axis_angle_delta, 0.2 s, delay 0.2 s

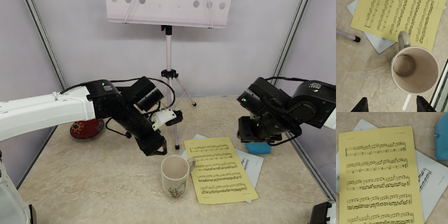R 227 -228 235, 54 5 -84, 3 -100 -5, 42. L 212 37 211, 18 -44 -88, -91 -42 2, 51. Camera -181 6 666, 77 1 -64, 0 -100 -1

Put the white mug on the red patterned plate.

right position: 0.0 0.0 0.0; rotation: 0.82 -0.57 0.03 0.1; gripper: 4.2
left position: -0.2 -0.1 -0.8; rotation: 0.97 0.01 -0.25 2.2; gripper: 5.2
